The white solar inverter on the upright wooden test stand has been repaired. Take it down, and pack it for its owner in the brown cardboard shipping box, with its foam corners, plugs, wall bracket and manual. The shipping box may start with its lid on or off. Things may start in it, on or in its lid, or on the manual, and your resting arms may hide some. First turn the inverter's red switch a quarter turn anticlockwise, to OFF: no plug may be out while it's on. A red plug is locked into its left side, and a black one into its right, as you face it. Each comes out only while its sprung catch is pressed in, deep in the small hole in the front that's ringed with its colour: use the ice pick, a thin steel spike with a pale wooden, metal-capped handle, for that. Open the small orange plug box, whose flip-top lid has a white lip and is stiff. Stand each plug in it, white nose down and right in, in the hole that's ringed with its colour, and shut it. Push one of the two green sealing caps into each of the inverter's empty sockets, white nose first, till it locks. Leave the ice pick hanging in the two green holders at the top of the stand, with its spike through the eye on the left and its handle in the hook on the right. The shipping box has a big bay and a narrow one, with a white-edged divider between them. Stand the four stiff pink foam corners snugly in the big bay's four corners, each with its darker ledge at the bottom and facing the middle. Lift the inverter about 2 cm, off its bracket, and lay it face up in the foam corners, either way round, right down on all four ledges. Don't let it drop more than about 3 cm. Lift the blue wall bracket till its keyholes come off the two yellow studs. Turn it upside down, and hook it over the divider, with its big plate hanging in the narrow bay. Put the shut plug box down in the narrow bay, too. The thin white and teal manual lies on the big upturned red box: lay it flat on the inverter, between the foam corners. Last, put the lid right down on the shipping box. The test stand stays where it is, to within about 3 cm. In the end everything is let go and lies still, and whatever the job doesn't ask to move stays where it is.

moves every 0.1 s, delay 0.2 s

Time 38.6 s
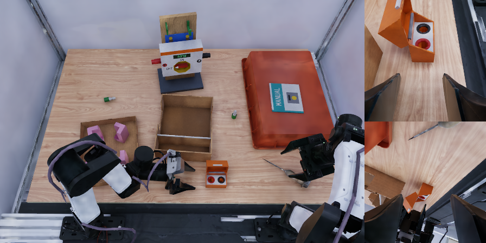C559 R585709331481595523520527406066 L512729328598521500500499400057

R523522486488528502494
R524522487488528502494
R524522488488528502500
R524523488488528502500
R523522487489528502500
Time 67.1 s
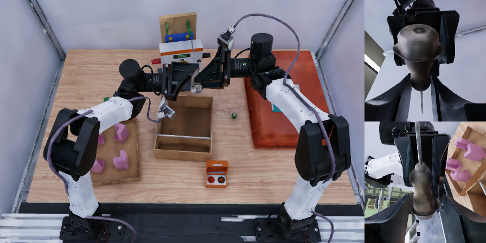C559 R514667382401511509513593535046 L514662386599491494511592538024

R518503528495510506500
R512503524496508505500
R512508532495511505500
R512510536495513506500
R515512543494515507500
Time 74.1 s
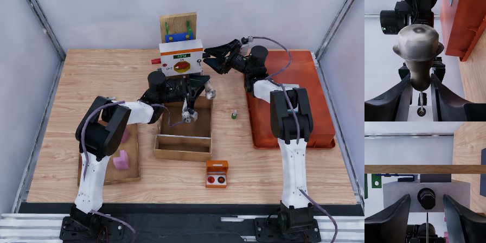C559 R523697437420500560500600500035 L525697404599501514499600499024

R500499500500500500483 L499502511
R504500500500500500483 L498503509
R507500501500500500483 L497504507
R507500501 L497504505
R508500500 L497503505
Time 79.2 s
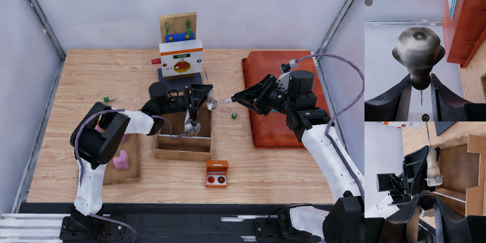C559 R544680373446545571556582491018 L527696393599500515500600500024

R506522448494509477490 L500505502
R509525455494510478490 L500505502
R511528462493510479490 L500504502
R514529469494511481490 L500504502
R514527471494512482490 L500503502
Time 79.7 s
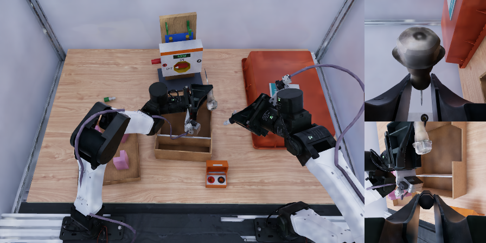C559 R540682355458556571573568489018 L527696393599500515500600499024

R512524471495512482490 L500503501
R510526466496513480490 L500502501
R510527463497514477490 L500502501
R512522471499514480490
R514523474500516478490
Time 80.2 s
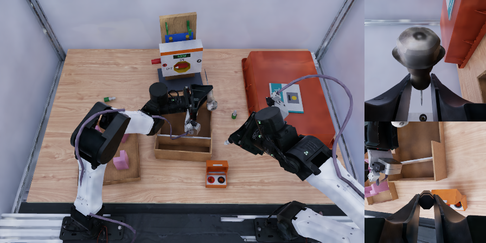C559 R538689341473567569585550484018 L527697393599501515500600499024

R515522478502518477490
R513517482503516480490
R508521484503515479490
R509524490504516479490
R508518494506514483490
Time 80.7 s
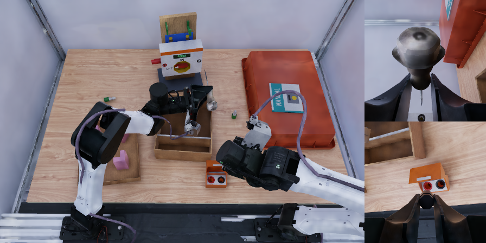C559 R536700329496575566594525476018 L527697393599501515499600499024

R504521498506511486490
R506517505507509490490
R505515509507508492490
R504516509506505492490
R505512508506504493490
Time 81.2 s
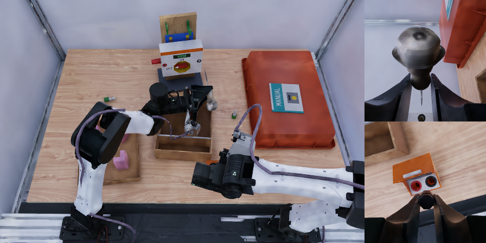C559 R533710326516574565594510466018 L527697393599501515499600499024

R506510507506502495490
R508509506506502496490
R509509505506501496490
R512511504505501495490
R513512504505501495490
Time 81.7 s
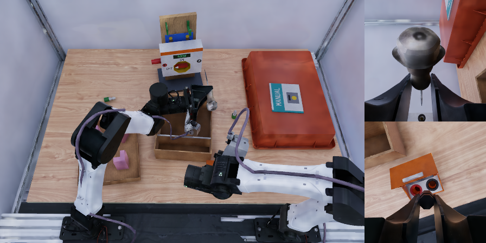C559 R531714327519574565593508464018 L527697393599501515499600499024

R513512505505501495490
R512510504505501495490
R512507504505501495490
R512504504505501495490
R513503504505501495490
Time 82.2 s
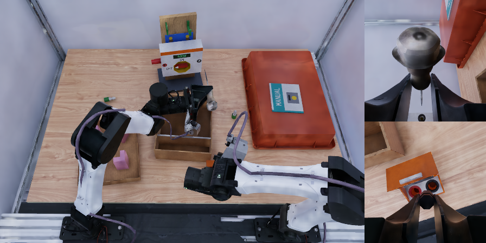C559 R531717327519574565593508464018 L527697393599501515499600499024

R514502503505501495490
R514502503505501495490
R512502503504501495490
R508499503503500497490
R504498502
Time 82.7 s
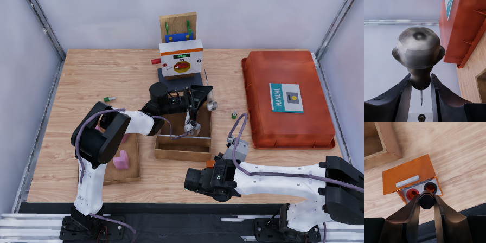C559 R533719328521572567593507463018 L527697393599501515499600499024

R503499500
R502499499
hold
hold
hold
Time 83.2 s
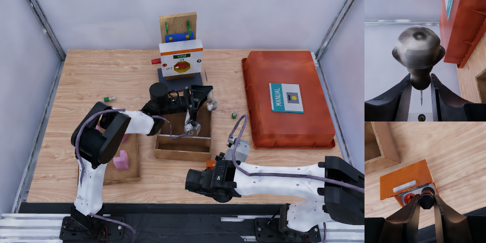C559 R534718329522570568593506463018 L527697393599501515499600499024

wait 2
R500502498
R499505498500500500490
R499508499
R498510499
R497511501
R495511501
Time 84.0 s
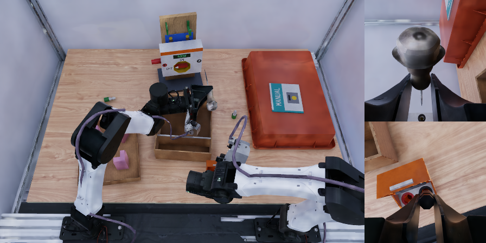C559 R535719328523570568593504464018 L527697393599501515499600499024

R493513502
R493514502
R493515502
R493518501
R493521500
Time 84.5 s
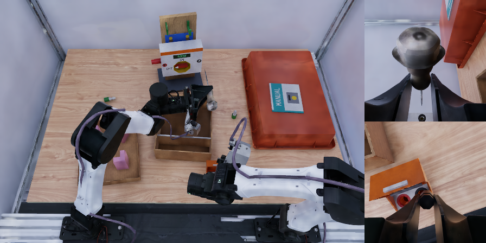C559 R536720328523568569593504464018 L527697393599501515499600499024

R493524499498502502490
R493524497496502502490
R493524496495502502490
R494524495494502503490
R494524494493502503490
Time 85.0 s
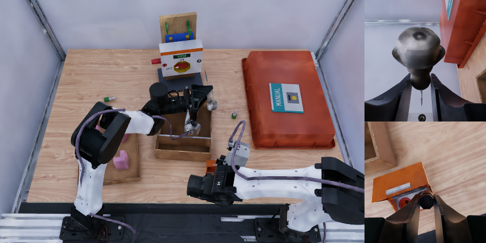C559 R536720329523565573594505466018 L527697393599501515499600499024

R494524494493502503490
R494524493492503503490
R494524493492503503490
R494524493492503503490
R494524493492502503490
R494524493492503503490
R494524493492503503490
R494524492492503503490
R494524492492503503490
R494524492492503503490
R500500500500500500490
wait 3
R499496501
R499491501
R499491500
R498492500
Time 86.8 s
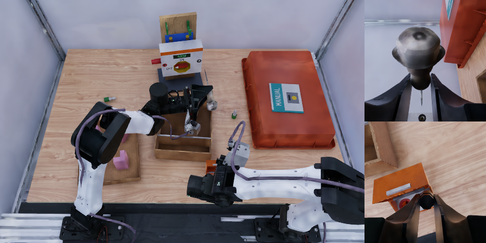C559 R536720330523564574594505466018 L527697393599501515499600499024

R496493501
R495494501
R495494501
R495494501
R495495501
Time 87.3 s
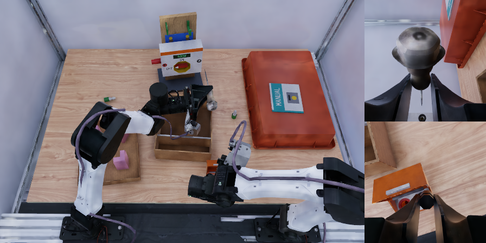C559 R536719329523564574594505466018 L527697393599501515499600499024

R496496501
R497498500
hold
hold
hold
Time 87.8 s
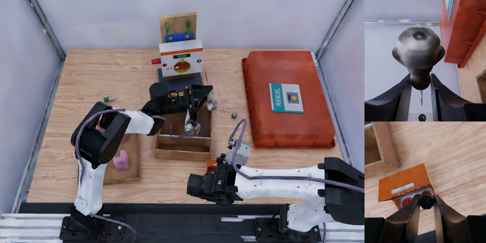C559 R535718330522564574594506466018 L527697393599501515499600499024

hold
R497503499496501502490
R495504497492502504490
R494505496492502504490
R496505497493501503490
R497505497495500501490
R498504498497500501490
R498503499
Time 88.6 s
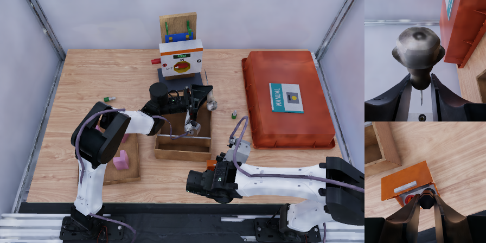C559 R534718329522568570593507464018 L527697393599501515499600499024

R498503499
R498503500
R498502500
R499502500
hold
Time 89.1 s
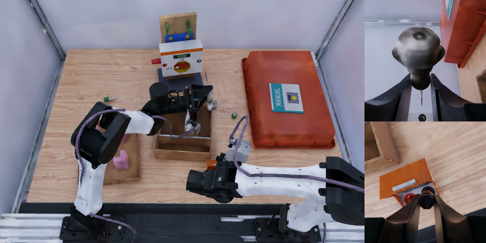C559 R534719329522569569593507463018 L527697393599501515499600499024

hold
hold
hold
hold
hold
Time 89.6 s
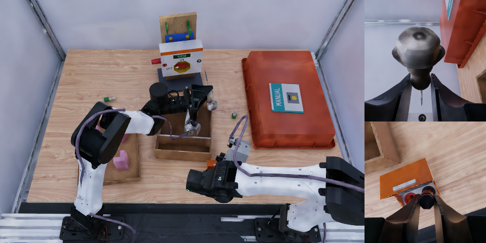C559 R534719329522570568593507464018 L527697393599501515499600499024

R501503501
R501505501
R502508501
R503510501
R504511500
R506513500
R506514500
R506515499
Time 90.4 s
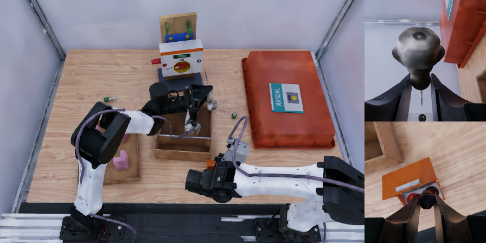C559 R533720329520570569593508464018 L527697393599501515499600499024

R507517499
R507519499
R507522498498500498490
R507525496497500498490
R507525495496501498490
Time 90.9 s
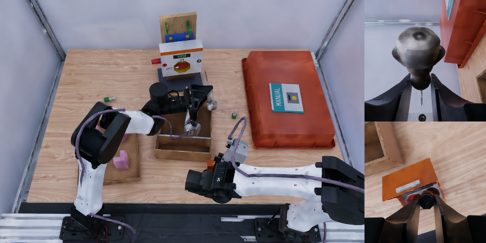C559 R533720330520567571593509465018 L527697393599501515499600499024

R507525494495501498490
R507525492494501498490
R507525492494501498490
R507525491493501498490
R507525491493501498490
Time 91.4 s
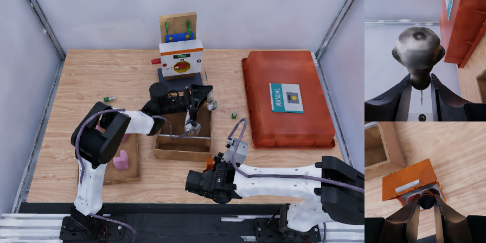C559 R533720331520566573593510466018 L527697393599501515499600499024

R507525491493501497490
R507525491493501498490
R507525491493501498490
R507525491493501498490
R507525490493501498490
R507525490493501498490
R507525490493502498490
R500500500500500500490
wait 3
R500496500
R500490500
R500490500
R499491500
R502494500
R503495499
R503495499
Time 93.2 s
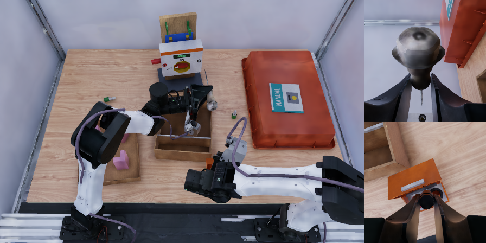C559 R531719332519565573593512466018 L527697393599501515499600499024

R503495499
R502495499
R501496500
R500496500
R500497500
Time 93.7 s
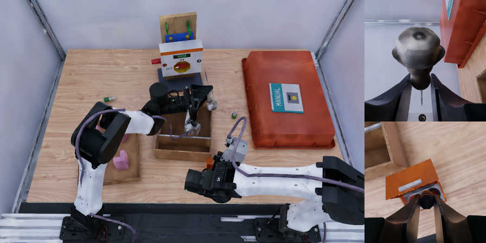C559 R532719331520565573594510466018 L527697393599501515499600499024

hold
hold
hold
hold
R502502499497500499490
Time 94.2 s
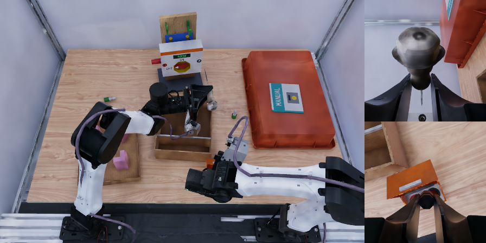C559 R532718331519566573593511466018 L527697393599501515499600499024

R504503498494499498490
R506504497493498497490
R505503498495498498490
R503502498497498498490
R502502498
R502502499
R502502499
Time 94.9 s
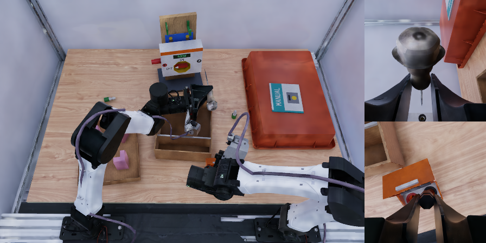C559 R533718331519569570594508467018 L527697393599501515499600499024

R502502499
R502502500
R502502500
R501502500
R501502500
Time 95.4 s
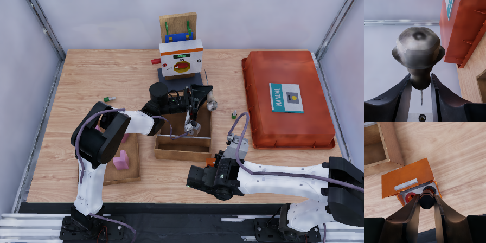C559 R533718331519569570594507467018 L527697393599501515499600499024

R501502500
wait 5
R501504500
R502506499499501500490
R502509499
R502511499
R502513499
R500513500
R499513500
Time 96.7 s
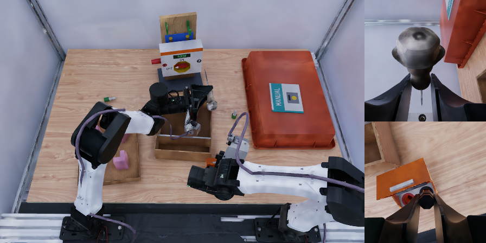C559 R535720330521570569594505467018 L527697393599501515499600499024

R498513500
R498512500
R499513500
R499513500
R499514500
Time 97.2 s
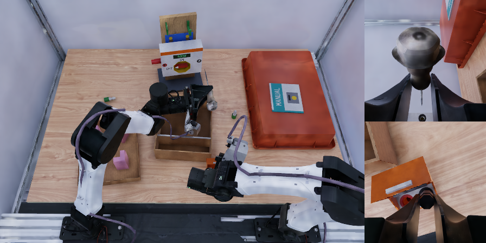C559 R535723331521570569594505467018 L527697393599501515499600499024

R499511500
R499508500
R499505500
R499504500
R499503500
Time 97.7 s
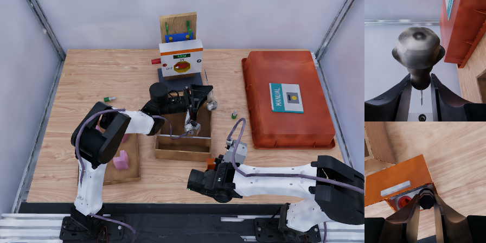C559 R535726331521570569594505467018 L527697393599501515499600499024

R499502500
hold
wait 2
R500500500500500500514
R500500500500500500508
R500500500500500500507
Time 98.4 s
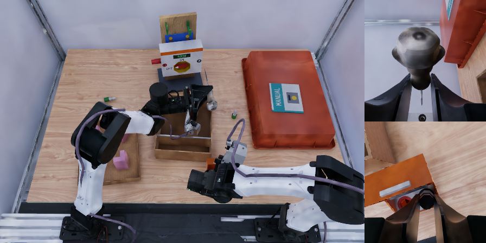C559 R535727331521570569594505467019 L527697393599501515499600499024

hold
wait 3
R499492496
R498484492
R495470488500499500500
R492456486
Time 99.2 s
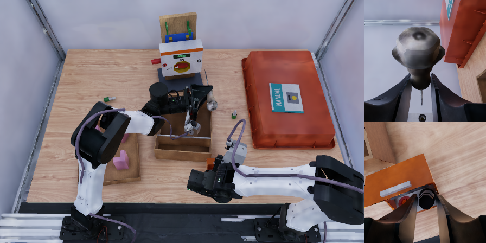C559 R535727330521570568594505466026 L527697393599501515499600499024

R492454487501498501500
R497455496506494500500
R502458505511489498500
R502457515516484497506
R499454522521480497506
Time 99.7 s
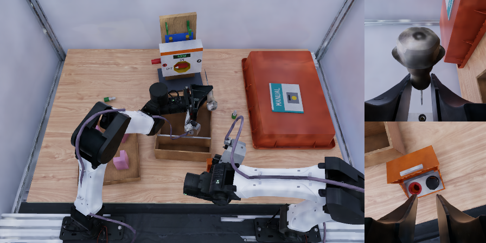C559 R532716327517569570595507470026 L527697393599501515499600499024

R498455525523479497508
R497458526524478496500
R495458527525478496506 L499494496493499496490
R492457528526478496500 L498488492487497492490
R492455530526480497507 L497482487480496488490
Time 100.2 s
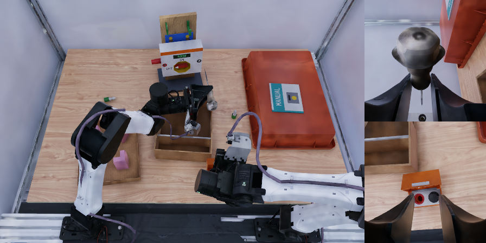C559 R532704332498554584599509496035 L527697393599501515500600498024

R490453530526480497500 L496479483477495485490
R488451529526479498506 L497472480476495483490
R486450527525478499500 L496467482477494482490
R483449524524476499506 L495467483476494482490
R481448522524474500500 L494469484475493482490
